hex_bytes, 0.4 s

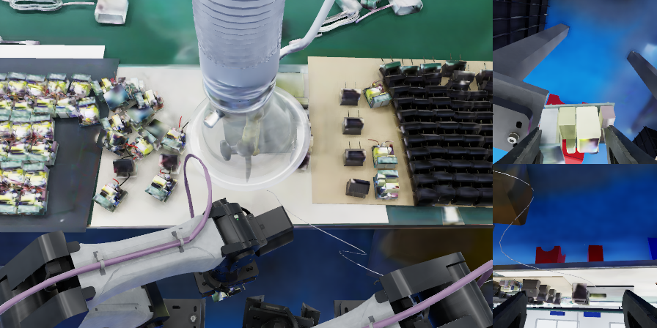R 63 831 104, 15 80 58, -98 4 19, 68. L -45 838 152, -9 99 -7, 94 11 33, 42. Camera 909, 0 91 41, 100 0 0

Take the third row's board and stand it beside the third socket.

8678D77AA74977773D3DF754987871808806AB5A76
